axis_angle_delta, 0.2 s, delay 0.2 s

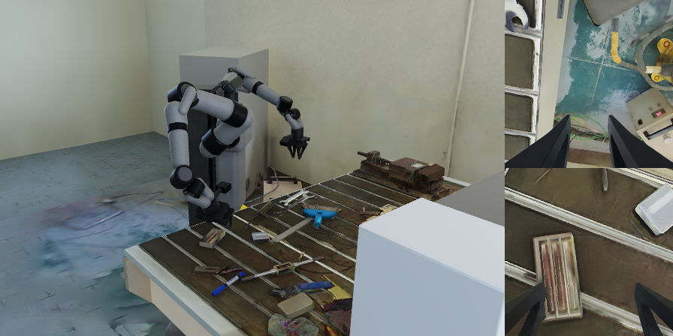R 89 -404 85, 16 53 -83, 95 -30 -1, 74. L 274 242 125, 0 -1 -100, -89 45 -1, 31. Base. Camera 493 -1821 822, -19 92 -34, 98 20 0

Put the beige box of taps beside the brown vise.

right position: -2.1 -0.3 -0.7; rotation: 0.17 -0.10 0.98 2.6; gripper: 7.5
left position: -0.4 3.2 0.6; rotation: -0.69 0.55 0.47 0.3; gripper: 3.2
base: 0.0 0.0 0.0
